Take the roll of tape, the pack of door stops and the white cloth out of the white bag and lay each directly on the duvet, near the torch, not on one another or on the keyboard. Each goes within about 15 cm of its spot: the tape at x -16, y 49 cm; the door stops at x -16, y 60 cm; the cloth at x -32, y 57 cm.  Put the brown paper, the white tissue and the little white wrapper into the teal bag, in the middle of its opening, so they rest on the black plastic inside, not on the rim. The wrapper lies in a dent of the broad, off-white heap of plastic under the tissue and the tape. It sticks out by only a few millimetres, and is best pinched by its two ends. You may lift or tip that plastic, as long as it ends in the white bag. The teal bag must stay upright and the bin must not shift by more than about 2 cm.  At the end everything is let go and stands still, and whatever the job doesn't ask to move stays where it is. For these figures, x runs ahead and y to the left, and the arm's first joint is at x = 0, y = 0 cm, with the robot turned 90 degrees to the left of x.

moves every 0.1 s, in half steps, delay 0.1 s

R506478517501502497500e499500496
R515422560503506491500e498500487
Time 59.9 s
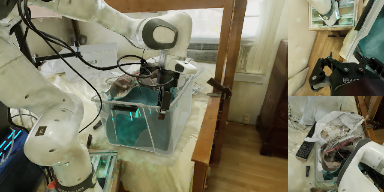C527 R513591388478595480500521598084e421490359

R518344615509510480500e497500473
R502268661514516474500e497500459
R491306630512514482500e499500465
R468290623516516485500e502500463
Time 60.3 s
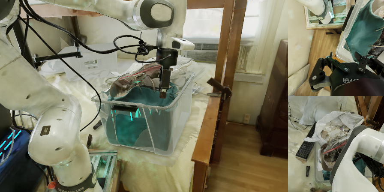C527 R516572403487598484505517598084e421490356

R456304600517516489500e509498466
R457334580516516492500e515498471
R468390550511510498500e514498481
R479446523506508501500
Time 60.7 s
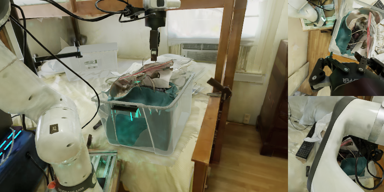C527 R511544418496600492511509599084e420490352

R490482507502506506500
R494496502500504507500
R494498502500504507500
R493496504502504506500
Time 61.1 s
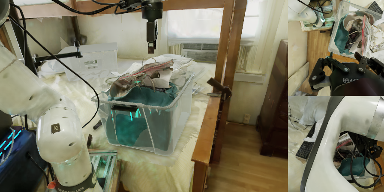C527 R510540420497600493513508599084e420490351

R494494506502502506500
R496494505
R498496504
hold
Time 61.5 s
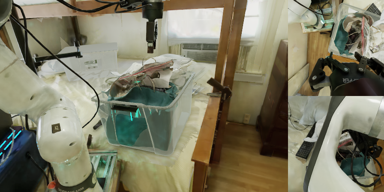C527 R509540420494600493514508599084e421490351

hold
hold
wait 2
R497500528503502498500
R495498558505504497500
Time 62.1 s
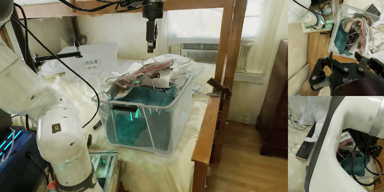C527 R509540421493600493514507599084e422490351

R496498586507504493500
R501500575506502494500
R504500583507502493500
R507500588507504493500
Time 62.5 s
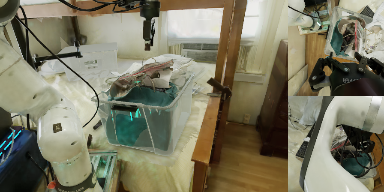C527 R507539430494600496516505599084e424489352

R508498600509504492500
R507500581507504493500
R507502584507504493500
R507502588507504493500
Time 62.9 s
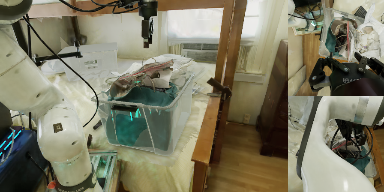C527 R506539441496600500518501598084e428489355

R508504600509504492500
R506504582507502493500
R507508584506502494500
R512512588506502494500
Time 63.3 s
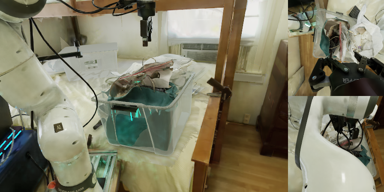C527 R505539453498600503519498598084e432488359

R512514599506502494500
R514514579504500495500
R516518580
R521520584500500493500
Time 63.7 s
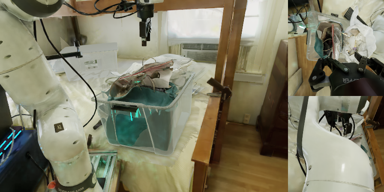C527 R505541465498600505521495598084e438489363

R523524595500500493500
R520520578500498493500
R521526580
R523530583
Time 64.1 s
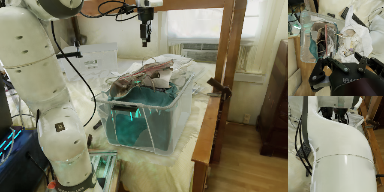C527 R505545475498600505521495598084e446490369

R522536593
R519530576
R519542573496500498468
R520550568492502498468
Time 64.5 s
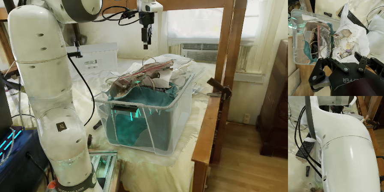C527 R506550486499600504521496598082e454492376

R521558570487502499471
R515548557489500498481
R514546543487500499490
R514540529488500500500
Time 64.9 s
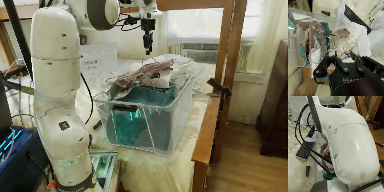C527 R508559494498600499522501598052e462497384

R513534520490500499500
R513528516490500499500
R512522511491500497500
R511516510493500497500
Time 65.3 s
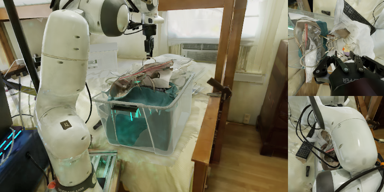C527 R508566497497600493523507597052e467501389

R511514510493500497500
R510512508495498496500
R512512507495498496500
R512512507495498496500
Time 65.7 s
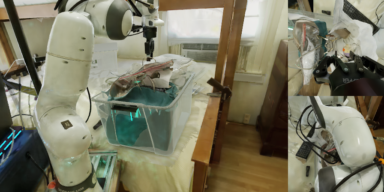C527 R508569498496599490524510597052e469503392

R512508504495498496500
R512502504
R511496502
R510494501
